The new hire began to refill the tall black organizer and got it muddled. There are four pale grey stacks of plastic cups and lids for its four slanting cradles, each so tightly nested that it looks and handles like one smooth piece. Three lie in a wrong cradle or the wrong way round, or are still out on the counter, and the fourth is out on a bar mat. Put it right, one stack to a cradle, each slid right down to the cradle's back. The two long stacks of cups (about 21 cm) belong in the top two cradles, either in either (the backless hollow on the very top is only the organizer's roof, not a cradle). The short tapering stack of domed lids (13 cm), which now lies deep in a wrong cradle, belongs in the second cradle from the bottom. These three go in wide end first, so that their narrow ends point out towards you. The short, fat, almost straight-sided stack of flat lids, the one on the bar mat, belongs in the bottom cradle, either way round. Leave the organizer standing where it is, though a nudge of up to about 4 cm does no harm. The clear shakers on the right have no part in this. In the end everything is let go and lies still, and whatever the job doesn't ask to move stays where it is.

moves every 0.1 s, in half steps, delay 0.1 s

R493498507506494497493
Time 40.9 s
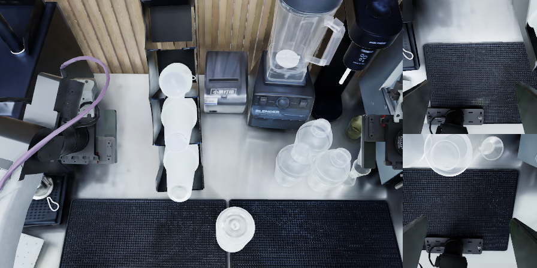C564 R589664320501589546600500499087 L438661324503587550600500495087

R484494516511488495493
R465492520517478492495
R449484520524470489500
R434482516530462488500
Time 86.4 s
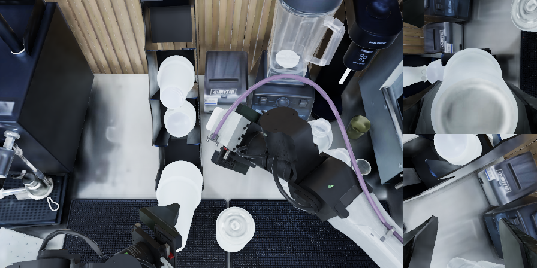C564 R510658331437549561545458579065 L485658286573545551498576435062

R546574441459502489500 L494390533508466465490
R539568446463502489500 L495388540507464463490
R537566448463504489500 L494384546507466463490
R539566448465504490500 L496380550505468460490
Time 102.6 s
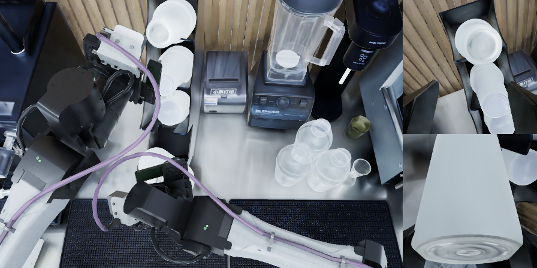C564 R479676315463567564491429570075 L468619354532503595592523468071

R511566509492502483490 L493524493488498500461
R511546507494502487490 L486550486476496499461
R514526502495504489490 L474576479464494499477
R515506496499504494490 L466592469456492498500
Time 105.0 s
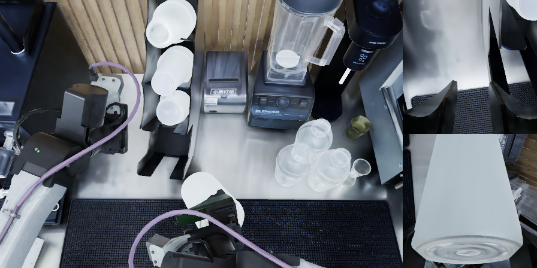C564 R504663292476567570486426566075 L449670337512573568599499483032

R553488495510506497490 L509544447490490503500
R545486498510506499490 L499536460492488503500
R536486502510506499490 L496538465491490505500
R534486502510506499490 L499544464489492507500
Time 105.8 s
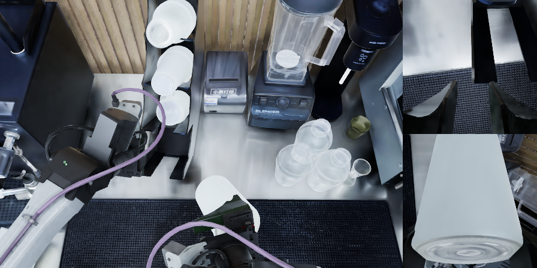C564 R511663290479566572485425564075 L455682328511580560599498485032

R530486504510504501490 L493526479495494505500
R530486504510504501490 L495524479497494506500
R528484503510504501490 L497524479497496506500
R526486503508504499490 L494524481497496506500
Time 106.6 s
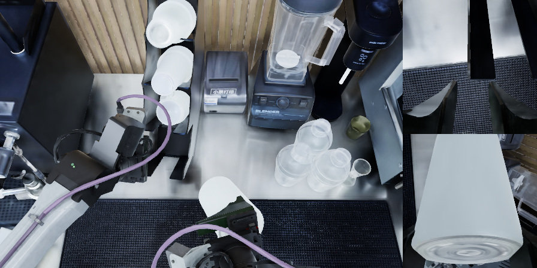C564 R513663290479566572485425564075 L456686326510582557599498485032

R520488504508504501490 L491510489501496506500
R514492504506504501490 L493506491
R508496503 L495498495
L494498497
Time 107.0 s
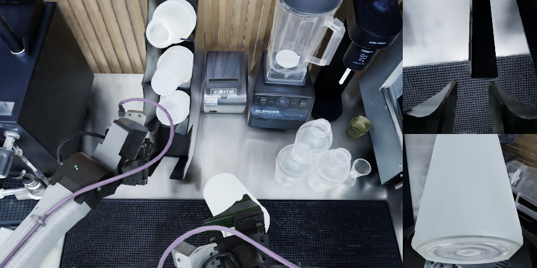C564 R515661290480563575487423562075 L456688325507582557599501486032

L496498500
hold
hold
hold
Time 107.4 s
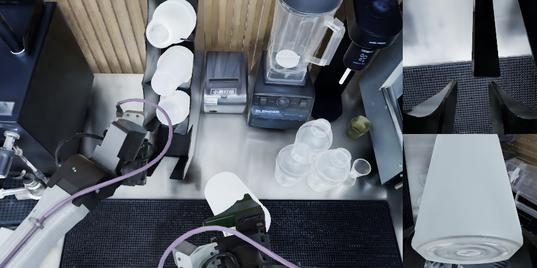C564 R515661290480563575487422561075 L455687324506581558599501487032

hold
L504512513500502498500
L509522525502504496500
L508536533
L510540535
L508540535498504498500
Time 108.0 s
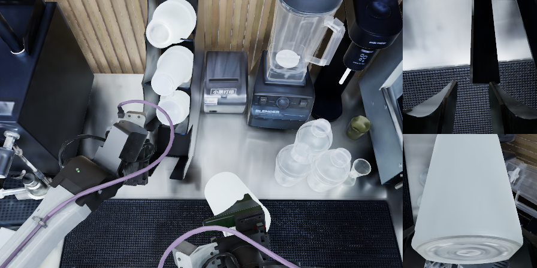C564 R515661290480563575487422561075 L455690326507580559599501488032

L511530528498506498500
L511528524496506498500
L510528519496506500500
L508530519494506499500
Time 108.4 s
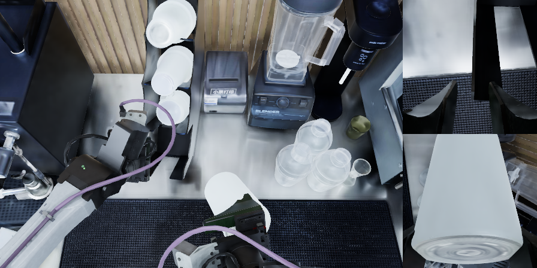C564 R515661290480563575487422561075 L456693329506580560599501489032

L506532517494506499500
L504530517494506499500
L506530515494506499500
L506530515494508499500
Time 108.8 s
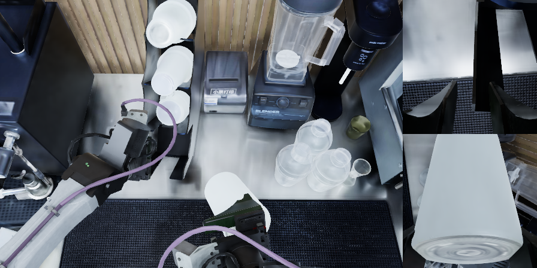C564 R515661290480563575487422561075 L455696331506580560599501489032

L507526511494508499500
L505520509494506499500
L507516507494506497500
L507516507494506497500
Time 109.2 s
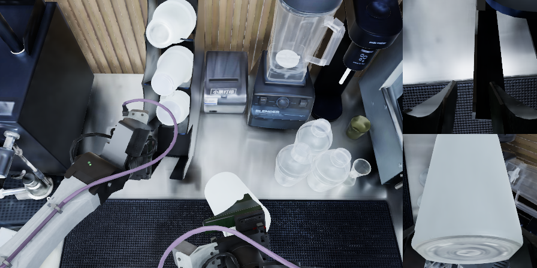C564 R515661290480563575487422561075 L455697332506580559599501489032

L507516507494506499500
L505516505494506499500
L505512505494506499500
L504504502
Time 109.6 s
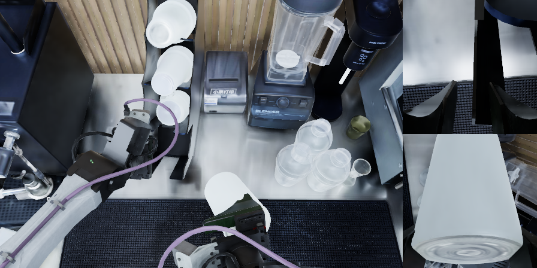C564 R515661290480563575487422561075 L456699332506581558599501488032

hold
hold
hold
hold
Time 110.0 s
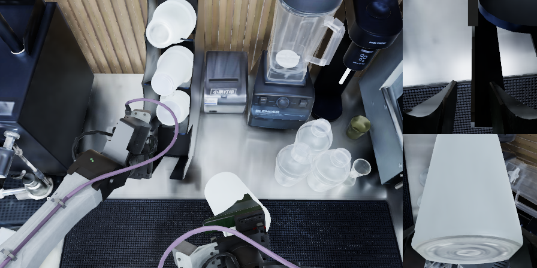C564 R515661290480563575487422561075 L456700332508582557599501486032

hold
L500498500502500500467
L500498500502500500467
L500498500502500500485
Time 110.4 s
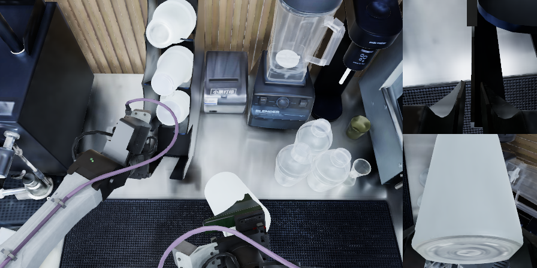C564 R515661290480563575487422561075 L456700332508582557599500486009

hold
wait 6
L503500490500492502498
L507500479500484502498
L510500471500480502498
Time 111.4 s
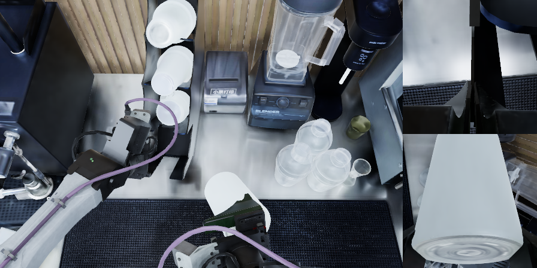C564 R515661290480563575487422561075 L456700332507582557599500487003

L517500464500480502498
L517500458498480502498
L516500456496480501498
L514500451496482501498
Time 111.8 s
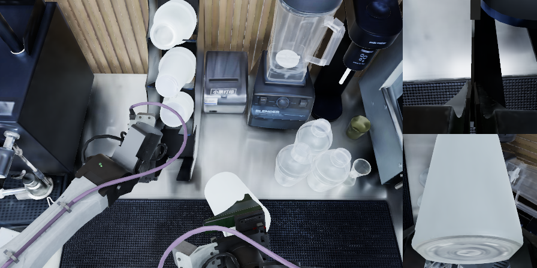C564 R515661290480563575487422561075 L460700330505581559600500492003

L514500449494482501498
L514500449494484501498
L512500449492486501498
L510500453492488501498
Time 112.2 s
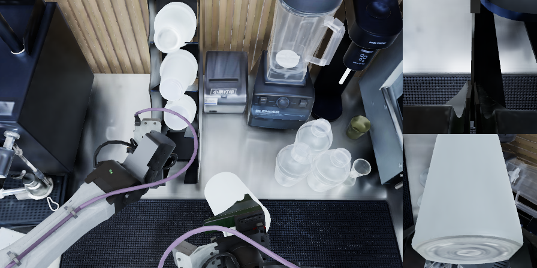C564 R515661290480563575487422561075 L464700327502579561600500497003

L503498458492490501498
L505498460492490501498
L507498461490492501498
L509498459490490501498
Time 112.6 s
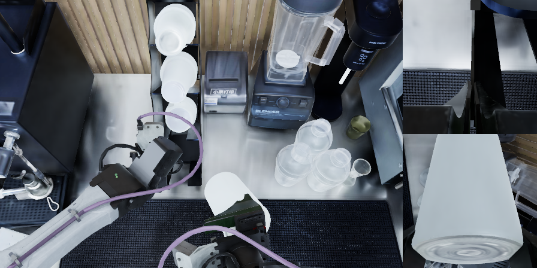C564 R515661290480563575487422561075 L466700325500579561600500500003

L509498459490492501498
L507496461490492501498
L502496464490494501498
L500496468490494501498
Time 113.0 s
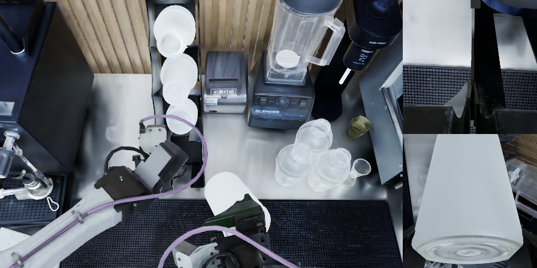C564 R515661290480563575487422561075 L468700323499579562600500502003

L500496470490496501498
L500496470490496501498
L500498470490496501498
L500498470490496501498
L500496470490496501498
L500496470490496499498
L495490479494498503530
L492482487499500506530
L483474474497498508522
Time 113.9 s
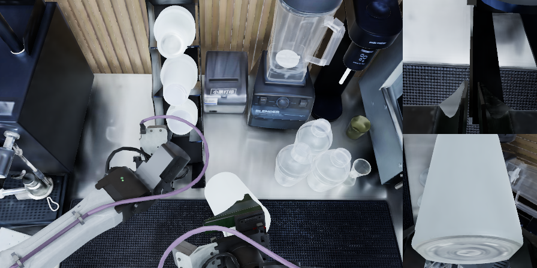C564 R515661290480563575487422561075 L469699322499579561600500502020

L472468462495492509500
L472448446493496509500
L474434434491500509500
L452424448491502507500
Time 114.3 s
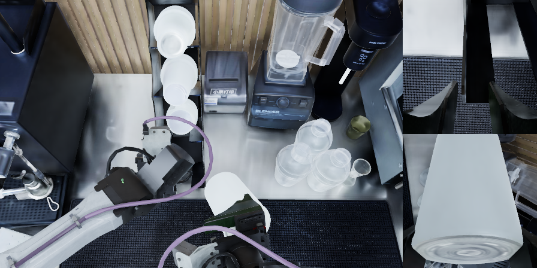C564 R515661290480563575487422561075 L470694318500580560600500499031

L430422465489504505500
L432444477491502505500
L424450493489502507500
L424452498489504507500
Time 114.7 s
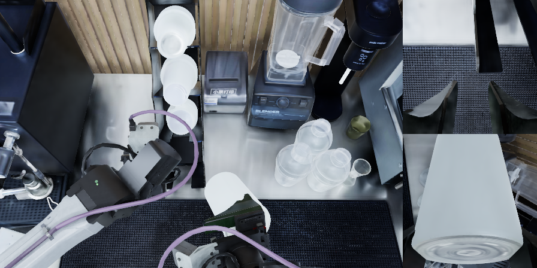C564 R515661290480563575487422561075 L466682315503581559600498497031

L420448508489504505500
R486500502 L422444510492504503500
R475500507498500498490 L424444509492506503500
R465498510 L426448509492506503500
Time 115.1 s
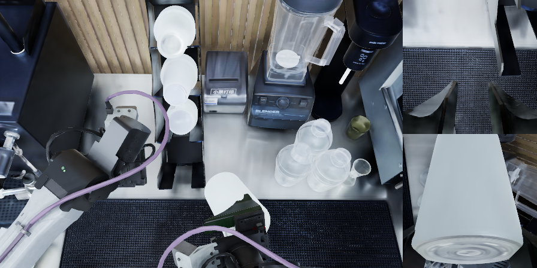C564 R515662290481563575486422562075 L455674320503582557600497499031

R452492516496502500490 L428452513494502503500
R443486521 L431460518494500503500
R444486525496504501490 L437470518492498503500
R442494531496506500490 L443474517492498501500
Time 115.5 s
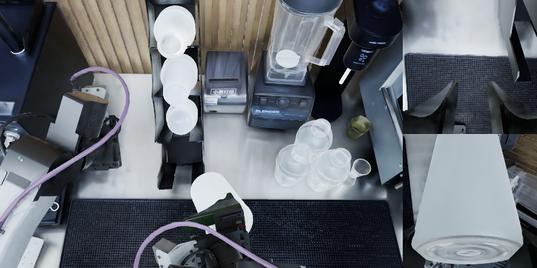C564 R506662291481565574485424563075 L445663325503580560600495502031

R443496535496508500490 L450478512494500501500
R449500534496508500490 L457482507494500501500
R473500525498506498490 L472492498492502503500
R483500522498504498490 L480498496492502503500
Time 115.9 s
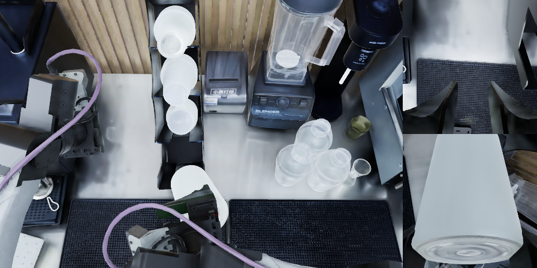C564 R496663296483566573488425565075 L437658330502580561600494505031

R485500522498504498490 L485502494492502503500
R483500526498506498490 L481502494492500501500
R485504524498506498490 L480500496494498501500
R489506521497504496490 L482502496494498501500
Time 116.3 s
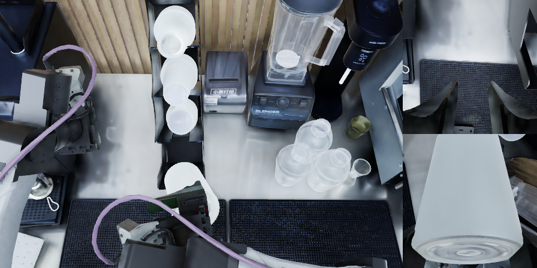C564 R492664298485566573489425565075 L436657330503580560600494504031

R492502519 L485502494494498501500
R492500519 L486504496494498501500
R492500519498504498490 L484502496494498501500
R494502519 L484502496494500501500
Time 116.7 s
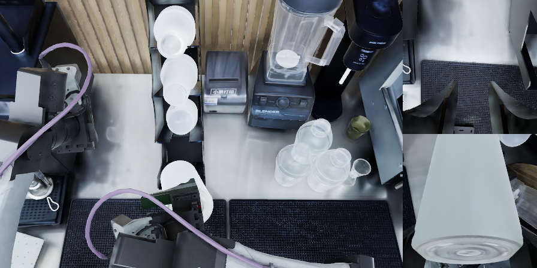C564 R489665299486567573490426566075 L435656331503580560600494504031

R498500516 L487504494494500501500
R504498513 L489506493494500503500
R505496511 L491506491494500501500
R505494511 L491506491494498501500
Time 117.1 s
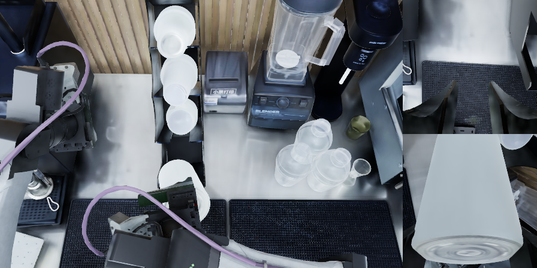C564 R488666300487567573490426567075 L435656331503580560600494504031

R505496511 L491506493494498501500
R505496509 L493506493494498501500
R503500506 L495504495
L496502498
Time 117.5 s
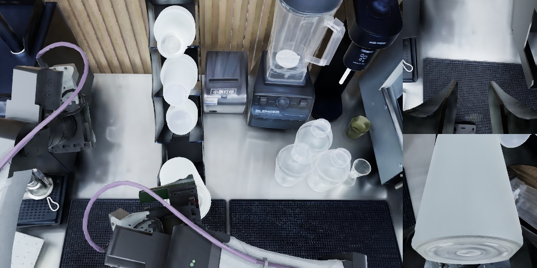C564 R489665301488568573490426567075 L434657330502581559600494505031

hold
hold
hold
hold
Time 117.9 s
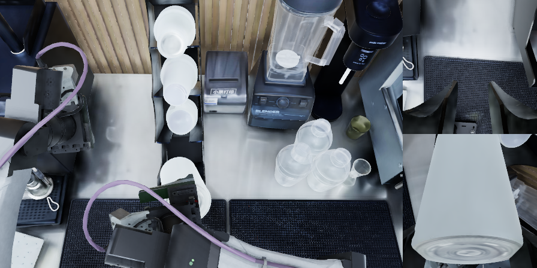C564 R489665302488568572490427567075 L433657330502582558600494505031

R500502504
R499506510498502500490
R498510514
R496512516496502498490
R494514513
R493510509
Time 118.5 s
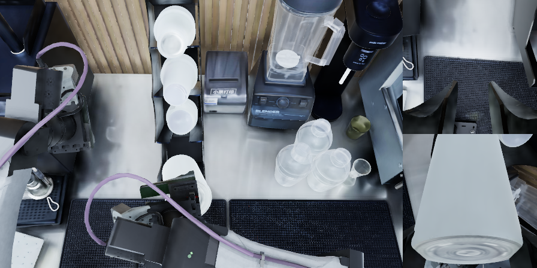C564 R489666304490569572490427568075 L433657330502582558600494505031

R495512507498500500490
R493512509
R491516511498502500490
R488520513
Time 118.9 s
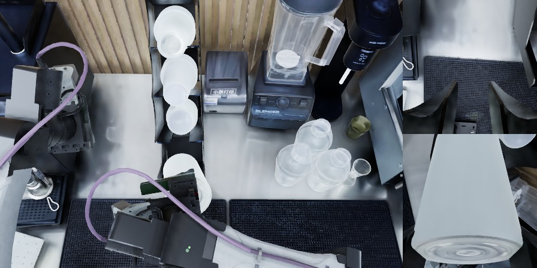C564 R489667305491570571489428569075 L433657330502582558600494505031

R488520513498502500490
R489514509
R489512509500502502490
R487512510
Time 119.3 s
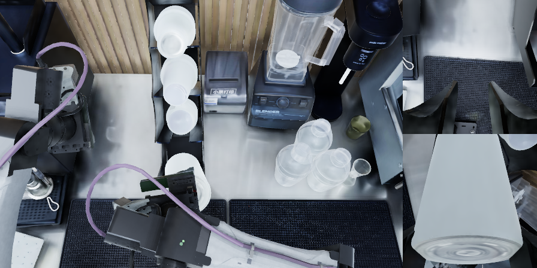C564 R489670307494571570488430570075 L433657330502582558600494505031

R486516512500502502490
R486514514
R486514514501504504490
R485510510
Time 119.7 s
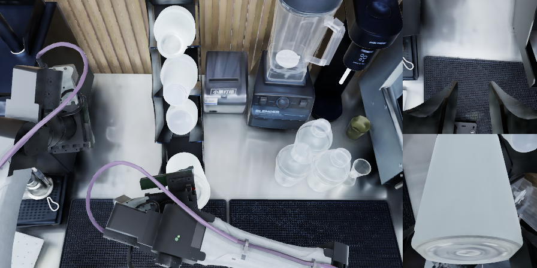C564 R489672309496572570487430571075 L433657330502582558600494505031

R485512510
R484512512501502504490
R486512514501504504490
R486516514
